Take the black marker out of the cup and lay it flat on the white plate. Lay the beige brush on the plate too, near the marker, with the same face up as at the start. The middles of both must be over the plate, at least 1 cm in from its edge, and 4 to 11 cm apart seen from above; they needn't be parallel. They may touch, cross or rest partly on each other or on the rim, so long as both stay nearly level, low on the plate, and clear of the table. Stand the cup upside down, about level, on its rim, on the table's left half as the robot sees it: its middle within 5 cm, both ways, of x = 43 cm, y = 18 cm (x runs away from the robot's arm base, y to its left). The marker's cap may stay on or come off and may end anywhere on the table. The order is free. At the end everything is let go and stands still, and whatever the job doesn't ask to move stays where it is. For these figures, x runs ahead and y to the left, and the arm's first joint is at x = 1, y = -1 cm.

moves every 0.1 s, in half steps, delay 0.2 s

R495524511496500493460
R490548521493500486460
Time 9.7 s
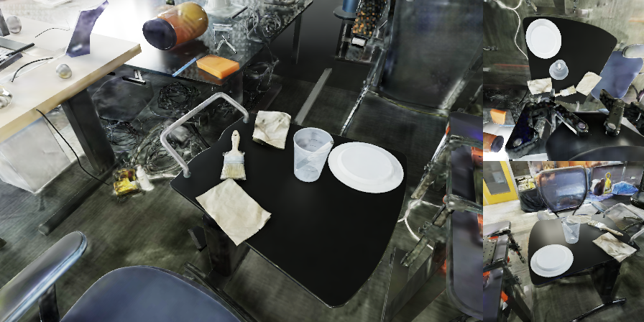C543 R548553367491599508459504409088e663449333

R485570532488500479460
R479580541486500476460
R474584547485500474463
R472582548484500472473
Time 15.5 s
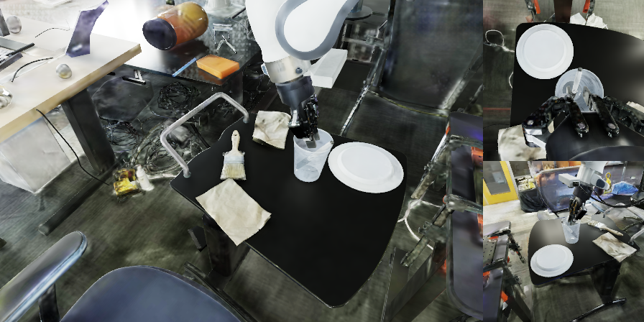C543 R546619385538591482457500410029e604477365

R513510491
R513506491
R513506491
R513506491
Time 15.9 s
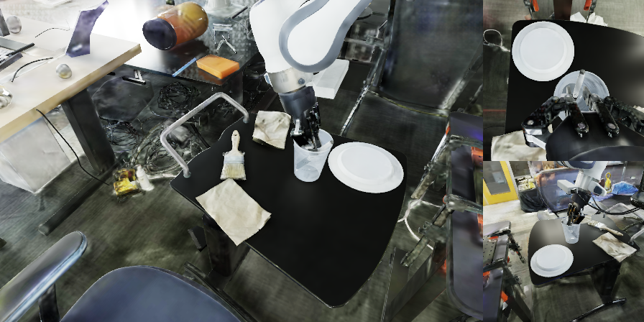C543 R546622385538591481457499410029e603478366

R513506491
R513506491
R513506491
R513506491
R513506491
R513504491501504497471
R513504491501504497471
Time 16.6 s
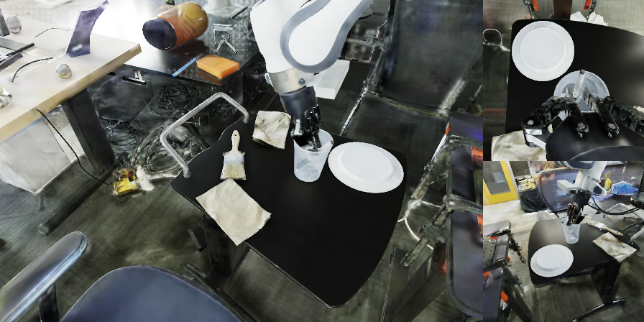C543 R546622385537591482457499410029e603478366

R513504491501504497473
R511506488501504497483
R510506486499504498489
R510506486499504498489
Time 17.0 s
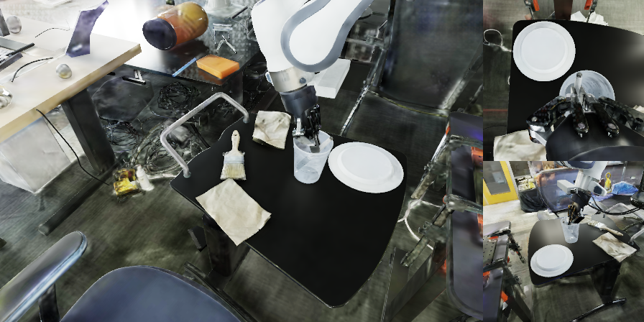C543 R547621385537591482457500410011e603478365

R515480483499504498489
R519452482
R524426479
R524402479
R526384478
R526378475
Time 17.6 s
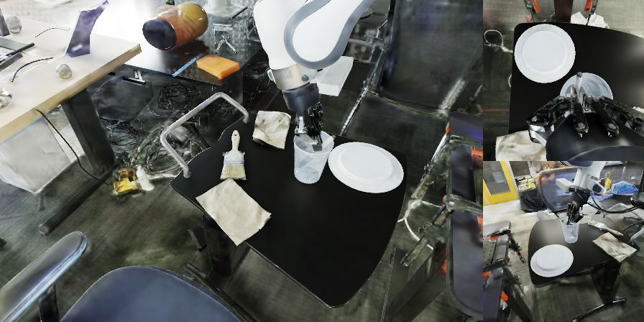C543 R548617385537591482457500410011e606475364

R528378474
R529382471
R528384469496504498490
R528386469496504498490
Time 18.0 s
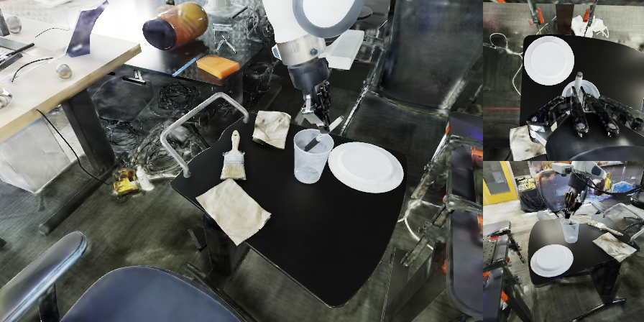C543 R550603385537591483457501410011e613467360

R523414473496504498490
R516442474496504498490
R515466475494506499490
R512480478493506497490
